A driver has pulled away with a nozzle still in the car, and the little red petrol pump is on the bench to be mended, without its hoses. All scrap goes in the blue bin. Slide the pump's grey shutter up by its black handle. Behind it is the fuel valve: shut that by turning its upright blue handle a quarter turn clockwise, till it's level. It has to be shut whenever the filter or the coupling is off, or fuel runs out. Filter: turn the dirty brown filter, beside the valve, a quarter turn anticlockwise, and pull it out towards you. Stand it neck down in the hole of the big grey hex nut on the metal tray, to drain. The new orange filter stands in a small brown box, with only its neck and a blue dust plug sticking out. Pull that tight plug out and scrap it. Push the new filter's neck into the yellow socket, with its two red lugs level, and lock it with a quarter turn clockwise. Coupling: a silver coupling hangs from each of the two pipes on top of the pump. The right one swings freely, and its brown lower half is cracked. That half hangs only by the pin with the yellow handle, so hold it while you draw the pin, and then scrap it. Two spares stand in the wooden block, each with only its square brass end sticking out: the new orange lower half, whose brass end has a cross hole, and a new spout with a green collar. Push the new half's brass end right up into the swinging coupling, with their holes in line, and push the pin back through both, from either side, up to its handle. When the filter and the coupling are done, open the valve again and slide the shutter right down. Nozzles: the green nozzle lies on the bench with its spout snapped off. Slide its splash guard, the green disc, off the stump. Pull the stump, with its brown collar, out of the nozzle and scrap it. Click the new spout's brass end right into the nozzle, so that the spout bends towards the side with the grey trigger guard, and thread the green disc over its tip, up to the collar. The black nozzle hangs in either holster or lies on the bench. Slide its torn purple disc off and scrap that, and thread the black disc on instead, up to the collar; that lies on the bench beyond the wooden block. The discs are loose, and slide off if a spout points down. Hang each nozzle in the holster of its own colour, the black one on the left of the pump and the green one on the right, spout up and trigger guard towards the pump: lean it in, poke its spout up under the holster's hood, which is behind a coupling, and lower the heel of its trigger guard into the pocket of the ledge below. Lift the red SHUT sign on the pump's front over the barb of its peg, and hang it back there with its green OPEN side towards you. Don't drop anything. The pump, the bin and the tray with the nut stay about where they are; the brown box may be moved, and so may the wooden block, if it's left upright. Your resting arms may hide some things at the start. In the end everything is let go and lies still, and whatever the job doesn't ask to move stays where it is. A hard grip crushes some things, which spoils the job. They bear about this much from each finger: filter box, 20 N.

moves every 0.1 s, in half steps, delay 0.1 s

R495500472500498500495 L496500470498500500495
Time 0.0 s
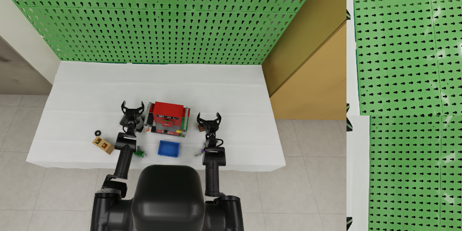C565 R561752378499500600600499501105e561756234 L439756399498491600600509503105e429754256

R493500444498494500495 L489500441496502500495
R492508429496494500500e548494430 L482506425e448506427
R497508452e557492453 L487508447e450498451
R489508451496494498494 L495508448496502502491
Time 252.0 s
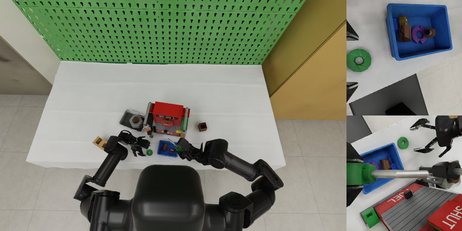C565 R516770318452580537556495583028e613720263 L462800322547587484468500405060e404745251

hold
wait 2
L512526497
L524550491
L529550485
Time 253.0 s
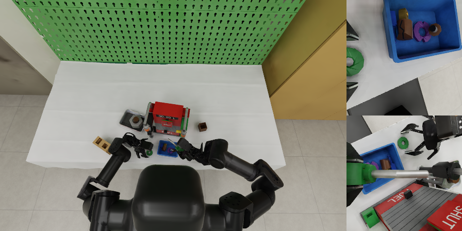C565 R516770318452580537556495583028e613720263 L466810321547587485469501405060e407747251

L504502496
L504502496
L504502498500500500460
L504502498500500500460
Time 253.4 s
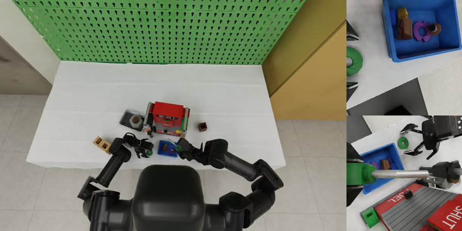C565 R516770318452580537556495583028e613720263 L466810321547587485469501405049e407747251

L504502496498500500460
L502502496498500500460e494496504
L502502498500502500460e494496504
L496502498500502500460
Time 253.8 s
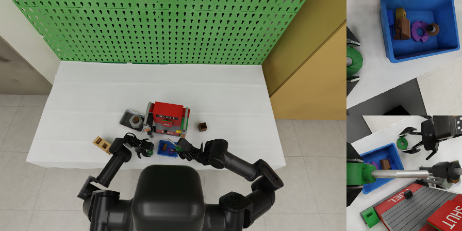C565 R516770318452580537556495583028e613720263 L467810321548587485468501405044e407747251

L496502500
hold
L498462500
L498422500
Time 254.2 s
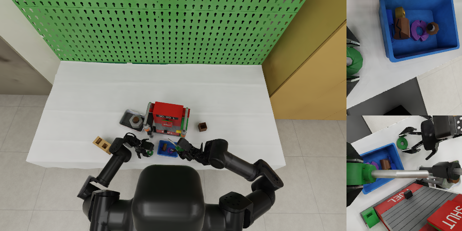C565 R516770318452580537556495583028e613720263 L467808320547587483468499405043e406746251

L500438506
L500480504
hold
hold
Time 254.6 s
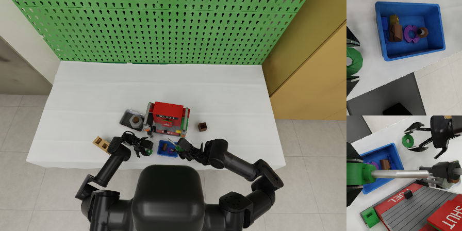C565 R516770318452580537556495583028e613720263 L467800320547587484468500405043e405745251

L500496502
L500496502
hold
hold
hold
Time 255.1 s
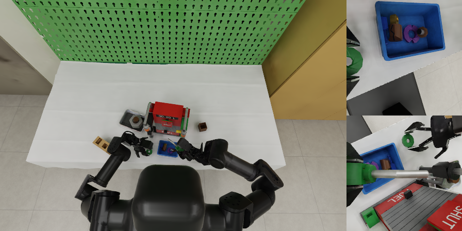C565 R516770318452580537556495583028e614720261 L467800321548587484468500405043e404745250

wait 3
R502504494514504501490
R505508488528506503490
R505518472526504503490 L508472492497494490490
R505520472522504501490 L517442487495490478490
R503514478518504501490 L513444487497490480490e477490481
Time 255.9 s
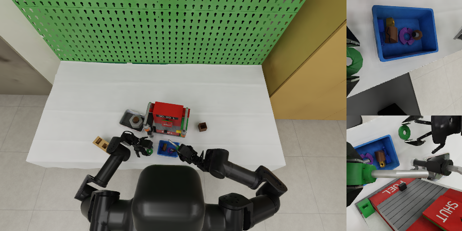C565 R517771317453569555560478577028e617720254 L469794320555582485471501404043e403745249

R503514478518504501490 L513446485495490480490e475488481
R505512480522504503490 L513440481493490478490
R503514478518504503490 L513446485495490480490
R505516478518504501490 L515444485495490478490
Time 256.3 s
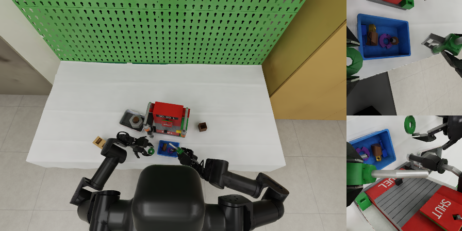C565 R518772315454558567563468571028e619720247 L472782317568572486479501402043e401744245

R503512482520504501490 L519436483495490476490e493498474
R505516480516504501490 L517444487495490478490e491496478
R505514482518504501490 L521448487495492482490
R505514484520504501490 L531446486495490480490
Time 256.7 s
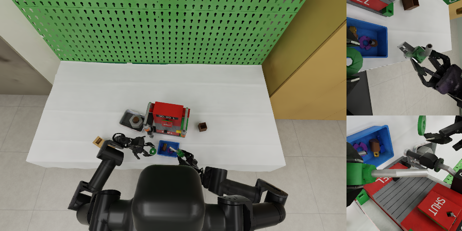C565 R518773313456546577565457563028e619721242 L476769314580559488485500401043e401745240

R505516482518504503490 L539440484495490476490
R503514482518504503490 L545450484495492480490
R503512484518504501490 L555456489497492484490
R501512484518504501490 L557458489497494484490
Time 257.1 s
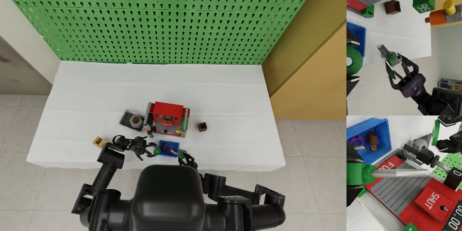C565 R519775311458533585568449553028e618723239 L485759312588547493492499400043e405747237

R501510488512504503490 L541472490497496488490
R498508492 L534480494499496490490
L536482494498498492490
L534482492498498492490
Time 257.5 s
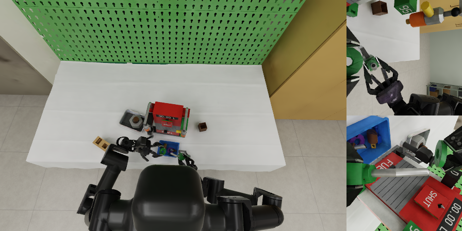C565 R519776310459528587569447550028e617725237 L493754310591541495495498400043e410750237

L528484495498498494490
L522488495
L518490497500500496490
L516490499
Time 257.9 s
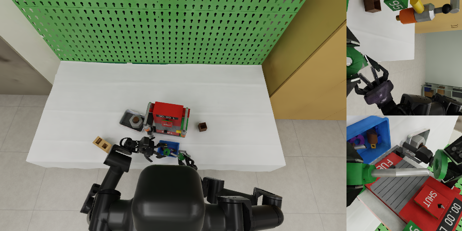C565 R519776310459528587569447550028e617725237 L498751309592538495496497400043e413751237

L516492497500498496490
L516492499
L514494497498500496490e502502502
L510496499
